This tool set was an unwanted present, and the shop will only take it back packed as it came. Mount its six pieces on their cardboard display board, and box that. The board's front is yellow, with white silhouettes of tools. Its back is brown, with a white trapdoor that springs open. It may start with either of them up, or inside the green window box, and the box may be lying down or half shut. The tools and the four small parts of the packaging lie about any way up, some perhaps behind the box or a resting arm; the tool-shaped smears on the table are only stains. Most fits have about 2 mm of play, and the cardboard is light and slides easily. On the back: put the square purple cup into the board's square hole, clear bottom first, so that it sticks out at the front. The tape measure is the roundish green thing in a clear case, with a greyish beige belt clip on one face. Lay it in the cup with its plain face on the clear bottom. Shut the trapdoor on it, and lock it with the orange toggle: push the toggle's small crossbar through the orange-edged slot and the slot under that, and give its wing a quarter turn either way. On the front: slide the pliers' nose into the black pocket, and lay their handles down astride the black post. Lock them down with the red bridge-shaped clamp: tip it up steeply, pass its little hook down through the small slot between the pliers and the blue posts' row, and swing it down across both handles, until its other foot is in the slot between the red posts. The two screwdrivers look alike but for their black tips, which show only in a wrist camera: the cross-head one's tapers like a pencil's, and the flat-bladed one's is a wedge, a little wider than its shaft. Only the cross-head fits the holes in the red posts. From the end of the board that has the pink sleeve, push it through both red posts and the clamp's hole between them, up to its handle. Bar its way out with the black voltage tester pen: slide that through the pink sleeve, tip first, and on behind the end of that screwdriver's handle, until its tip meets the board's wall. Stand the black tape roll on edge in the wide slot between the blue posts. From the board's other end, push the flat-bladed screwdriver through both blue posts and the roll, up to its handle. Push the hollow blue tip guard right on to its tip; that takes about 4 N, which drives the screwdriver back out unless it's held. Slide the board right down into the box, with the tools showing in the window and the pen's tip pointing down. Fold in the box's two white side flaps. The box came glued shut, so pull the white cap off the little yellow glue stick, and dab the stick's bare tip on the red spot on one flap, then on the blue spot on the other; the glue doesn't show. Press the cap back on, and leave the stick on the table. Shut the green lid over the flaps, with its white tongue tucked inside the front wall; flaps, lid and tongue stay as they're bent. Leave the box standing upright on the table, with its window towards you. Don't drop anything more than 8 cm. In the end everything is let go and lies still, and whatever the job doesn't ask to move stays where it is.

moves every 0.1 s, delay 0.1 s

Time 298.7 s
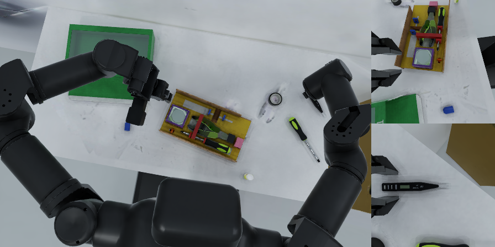C582 R624797321500600499414499448041e599692262 L485755307525596493408526529029e403676281

hold
hold
hold
R500501500500500500460
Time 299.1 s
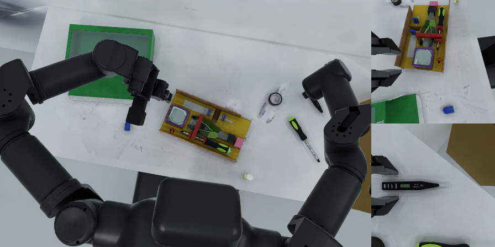C582 R623797321500600499415499448041e599692262 L485755307525596493408526529029e403676281

R500501500500500500460
R499500500500500500472
R498501500500500500485
R498501500500500501485
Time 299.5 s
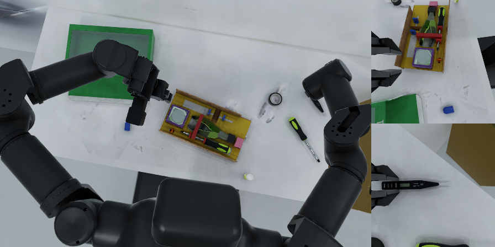C582 R624797321500600499414500448016e599692262 L485755307525596493408526529029e403676281

R499501500500500501485
R499501499
hold
hold
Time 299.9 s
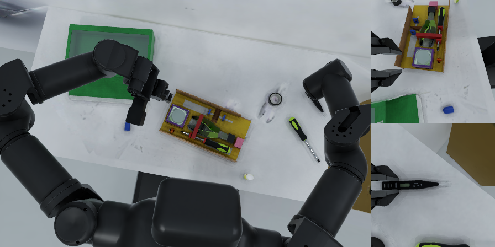C582 R624797321499600499414499448016e599692261 L485755307525596493408526529029e403676281

hold
R497484499
R495467499500501500490
R478466496501510500490
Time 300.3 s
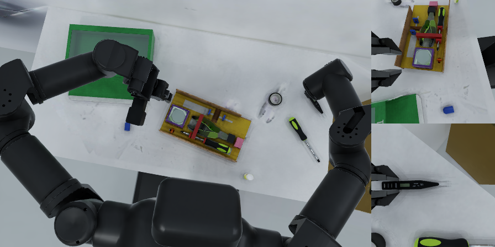C582 R623794320499600498414499449016e602690261 L485755307525596493408526529029e403676281

R457477491501518500490
R451487489500517501490
R459491491500516501490
R455494486500520501490
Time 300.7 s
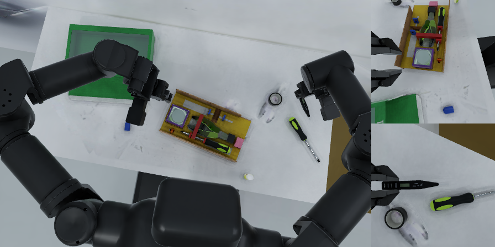C582 R608785316500600499405500470016e608684258 L485755307525596493408526529029e403676281

R445494483500523501490
R441494481500525501490
R457495484500519501490e513515481
R451493478499522501490e515516477
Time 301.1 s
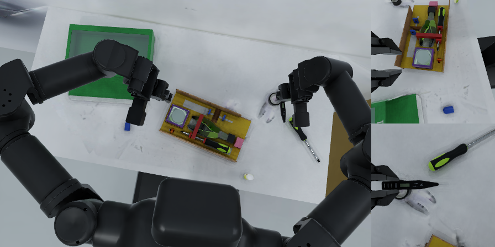C582 R590783311500600501400500498016e611689253 L485755307525596493408526529029e403676281

R445494479499526500490
R438495479499526501490
R456512485500516501490
R475529489500508501490
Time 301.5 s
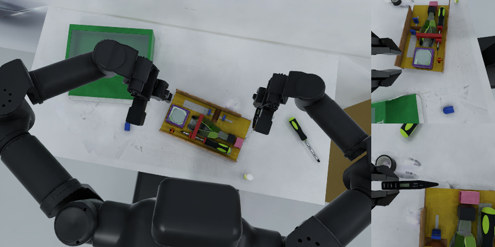C582 R566781304499600501406499535016e615696245 L485755307525596493408526529029e403676281

R491522494499504500490
R496509496
hold
hold
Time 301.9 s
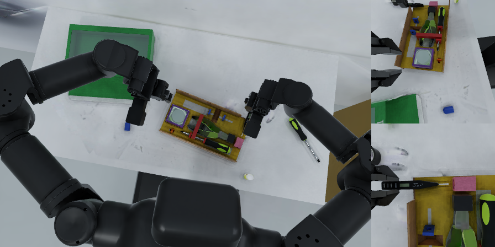C582 R564787302500600500408500538016e613700244 L485755307525596493408526529029e403676281

hold
R497500496
R496500491
R496501488
R498501488499500500490
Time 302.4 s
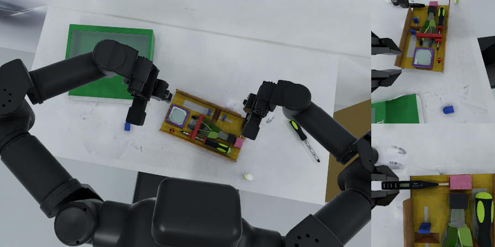C582 R563787301499600500407499538016e614700243 L485755307525596493408526529029e403676281

R497501489
R497501489
R496501487499501501490
R497501486
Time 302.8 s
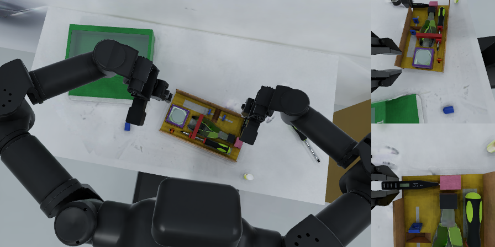C582 R561787296498600499407499538016e615700241 L485755307525596493408526529029e403676281

R496501484
R495500483
R494501482
R494501482
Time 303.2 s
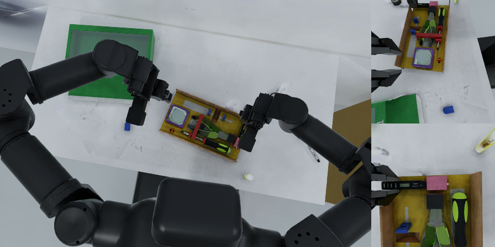C582 R559787290498600499408498538016e617701238 L485755307525596493408526529029e403676281

R494501482
R495501484
R496501487
R498501493
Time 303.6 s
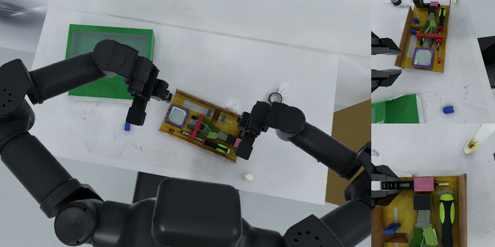C582 R556787284498600499408498538016e619701235 L485755307525596493408526529029e403676281

R499501494
R499501494
R498501493
R498501493
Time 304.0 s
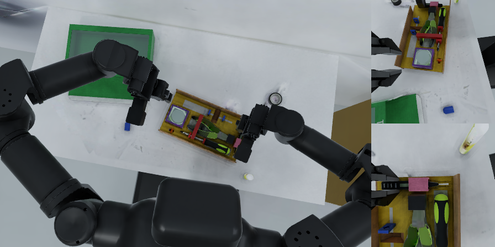C582 R556787283498600499408498538016e619701234 L485755307525596493408526529029e403676281

R498500493
R498500493
R499501495
R500501497
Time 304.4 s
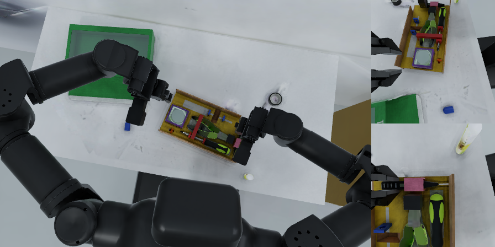C582 R555787281498600499408498538016e619702233 L485755307525596493408526529029e403676281

R501501498
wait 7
R500500500500500500540
R500500500500500500540
R500500500500500500540
